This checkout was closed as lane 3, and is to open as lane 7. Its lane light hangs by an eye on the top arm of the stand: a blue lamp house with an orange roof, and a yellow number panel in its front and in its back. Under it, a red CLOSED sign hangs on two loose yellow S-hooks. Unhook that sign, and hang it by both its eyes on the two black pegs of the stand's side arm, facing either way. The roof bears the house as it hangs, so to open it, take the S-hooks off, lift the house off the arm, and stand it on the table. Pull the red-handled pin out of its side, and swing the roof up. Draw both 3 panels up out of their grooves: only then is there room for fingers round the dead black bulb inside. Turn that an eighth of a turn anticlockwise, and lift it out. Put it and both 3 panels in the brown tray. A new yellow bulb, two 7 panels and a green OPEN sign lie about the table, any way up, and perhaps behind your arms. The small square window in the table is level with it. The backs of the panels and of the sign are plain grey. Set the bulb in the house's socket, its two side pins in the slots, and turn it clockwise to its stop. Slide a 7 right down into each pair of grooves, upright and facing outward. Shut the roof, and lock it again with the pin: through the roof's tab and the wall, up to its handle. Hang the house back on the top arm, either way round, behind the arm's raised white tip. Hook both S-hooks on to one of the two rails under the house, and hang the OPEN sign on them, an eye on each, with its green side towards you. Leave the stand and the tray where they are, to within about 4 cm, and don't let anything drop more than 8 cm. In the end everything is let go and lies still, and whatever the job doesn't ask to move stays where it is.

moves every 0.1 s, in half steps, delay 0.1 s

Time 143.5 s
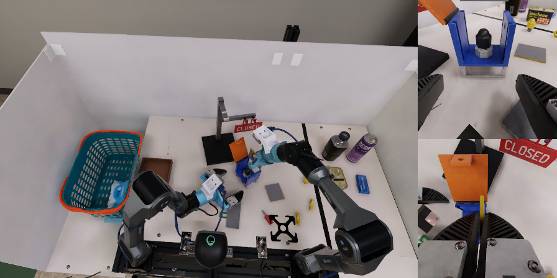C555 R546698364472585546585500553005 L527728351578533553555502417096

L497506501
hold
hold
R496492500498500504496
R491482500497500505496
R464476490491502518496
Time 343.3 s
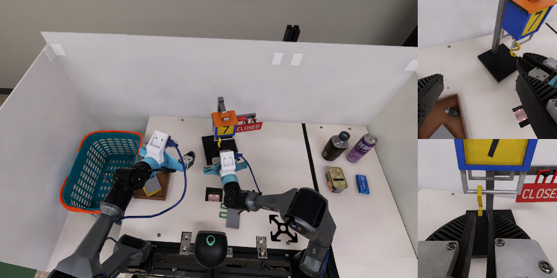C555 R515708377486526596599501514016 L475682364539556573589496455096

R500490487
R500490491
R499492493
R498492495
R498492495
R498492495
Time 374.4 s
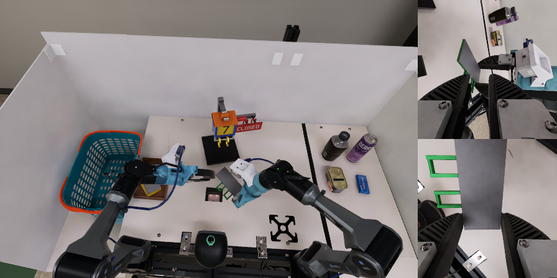C555 R530704328470594515568511572049 L504681337587546518549416478022

R494476503529456518490
R492474507532458517490
R493472510535460516490
R493476510525474513490
R492480507517488511490
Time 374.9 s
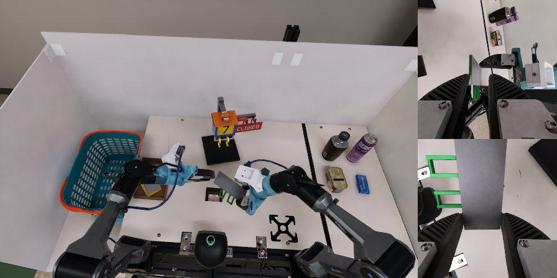C555 R530702328457589517543503590049 L504681337587546518549416478022

R494482508509498509490
R494484508505502507490
R494484508505502507490
R495484506505502507490
R496486507504502505490
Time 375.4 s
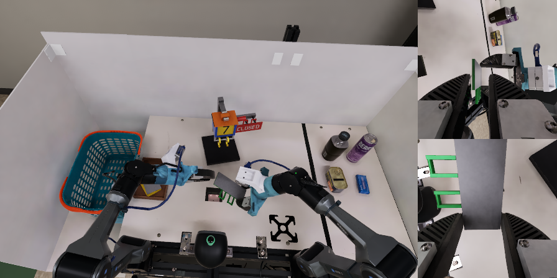C555 R529702328454587519539501592049 L504681337587546518549416478022

R497490505
R498494504
R499496502
R499496502
hold
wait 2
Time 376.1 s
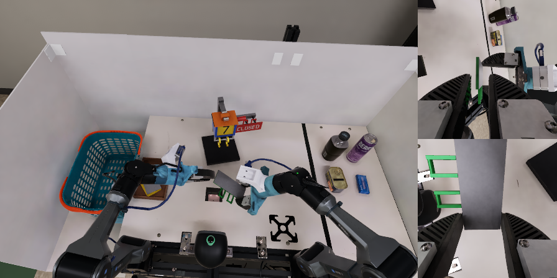C555 R529700329453586520540500592049 L504681337587546518549416478022

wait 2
L510510503
L519518508497500501500
L517518507
L518518509
L518516509
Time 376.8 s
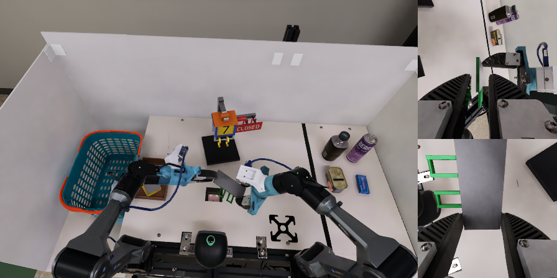C555 R529700329453586520540500592049 L506683337587546517549416478022

L517516507
L517514507
L512512507
L512510507
L513510505
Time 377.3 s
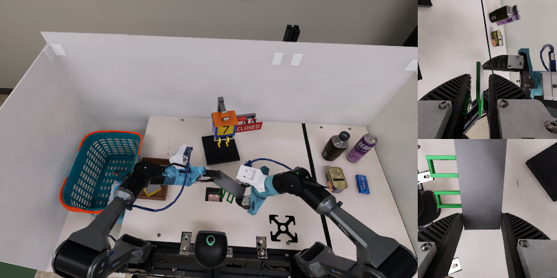C555 R529700329453586520540500592049 L509685338587546517549416478022

L513512505
L509510505
L504508505
L503506504499500502478
L502506501499500502478
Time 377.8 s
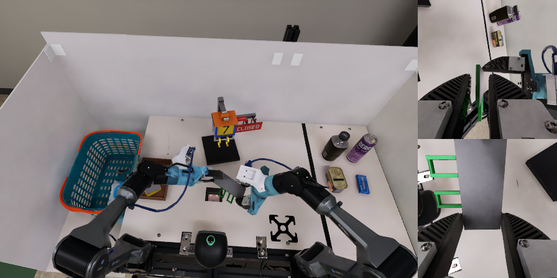C555 R529700329453586520540500592049 L511686338587546517549416478016

L502504501499500502492
hold
hold
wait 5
R498500499501500503517
R498500499501500503517
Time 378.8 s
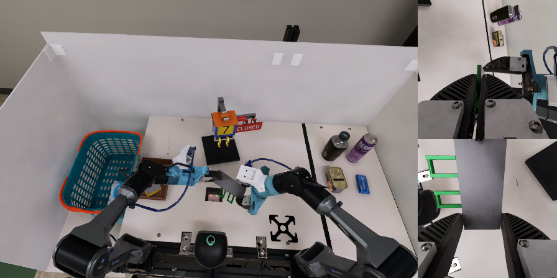C555 R529700329454586521540500592050 L511687338587547517550416479005

R498498499502500501514
L497496501
R502504501 L497494501
R504504502 L497494501
R504504502 L499496502
R503504499 L500496500
R503504499 L500496500
L500496500
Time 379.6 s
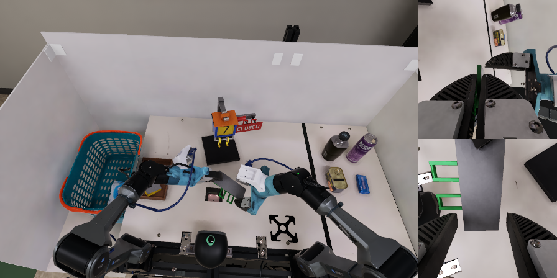C555 R529700329453585521540499592065 L511687338586548517550416479005

L500496500
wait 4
R510474494499500502500 L489514503
R522446489500500504500 L480530508496498500496
R523440487 L480536508
R489450503503504515508 L474538511486492501496
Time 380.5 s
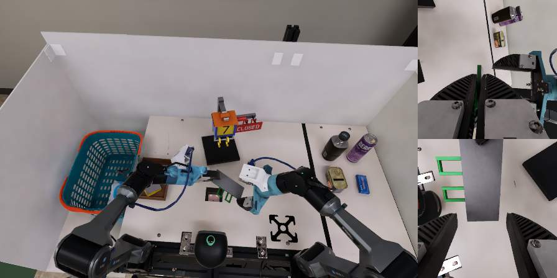C555 R531696329452585522541499591065 L509688339586547518550416479005

R453464520507508526508 L467538519476484503496
R429472535508514536505 L461536522466478505496
R419478546510520541500 L458538523461476505496
R437490534506516532500 L467532515469482504496
R442492537504520531500 L466528514470480505496
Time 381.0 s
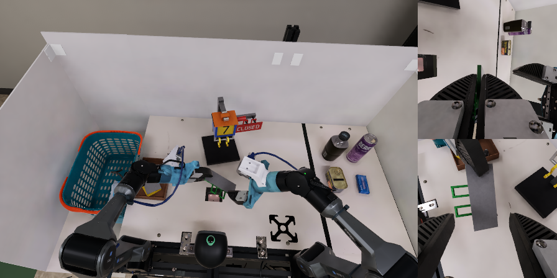C555 R522689334440573532548501588073 L502694344583551521552415500005

R439490543505524534500 L462528516466476505496
R440490550505530539500 L454530519461472505496
R447490553505534539500 L450532521461470505496
R463492553505536537500 L448532518461468505496
R474496554506538535500 L449532516460468504496
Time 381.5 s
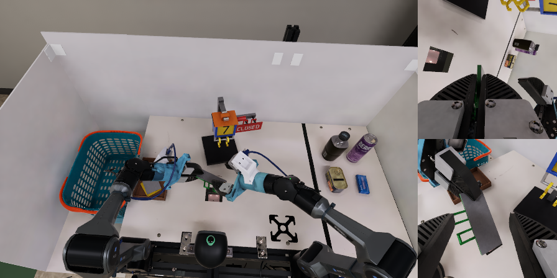C555 R510688342431556547561510578073 L493698349578558525551419529005

R488500553506540532500 L447530515460468504496
R500504552506542528500 L448530513460466504496
R515508549507544526500 L447530511462466503496
R523510546508546524500 L445532510462466503496
R537512542509546521500 L446530508462466503496
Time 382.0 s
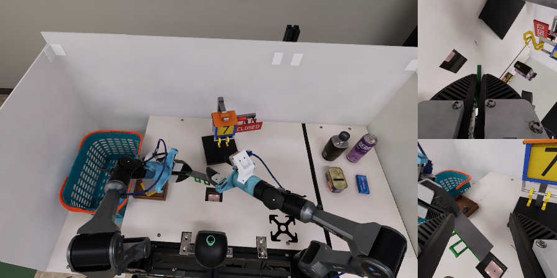C555 R508689351438539568578521559073 L482702352571565527540431560005

R546514538510546515500 L447528506463466501496
R560516532511548513500 L472522510461466497496
R567516526512548511500 L495514513460466495496
R549512519508534506500 L501512516461466493496
R527506512504518502500 L495514518464464495496
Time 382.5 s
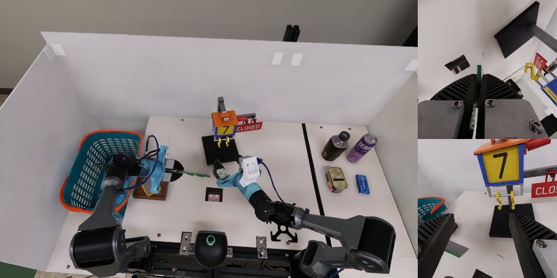C555 R518691357460527587590526534073 L475705355565571527521449584005

R509504505500506500500 L514510521464466495496
R502506501 L536504526463466492496
R502506501 L560496527464466488496
R502506501 L574492527463466485496
R502506501 L552498518473478490496
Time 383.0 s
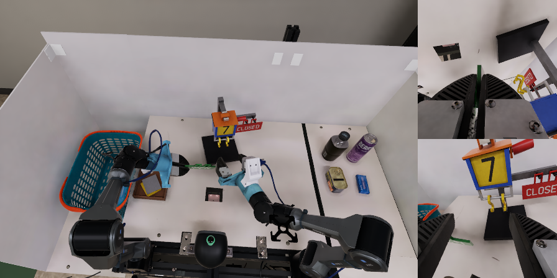C555 R520691358464525590592527529073 L482704359565573523498472596005

R499506502 L551500515477480492496
R499504502 L553500512479480493496
L557498512477480492496
L549500510479482493496
L539502507484484496496
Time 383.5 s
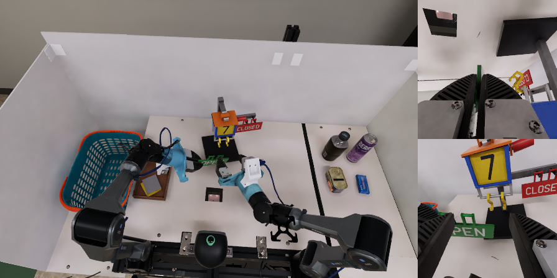C555 R520692358464526590592527529073 L494702361567571520483489598005

L531504505488488498496
L527506505490490497496
L521506507492492498496
L519506508494492499496
L520504506494492499496
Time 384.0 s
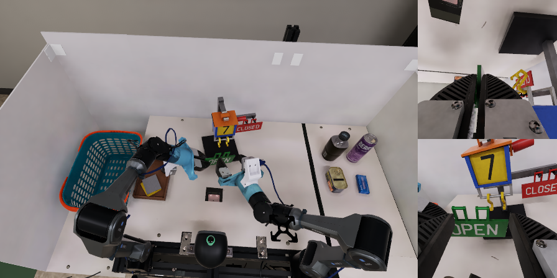C555 R520692358464526590592526529073 L499701361568571519475498597005

L520504506494494499496
L517506507494494499496
L511508506
L506510505
L503510506
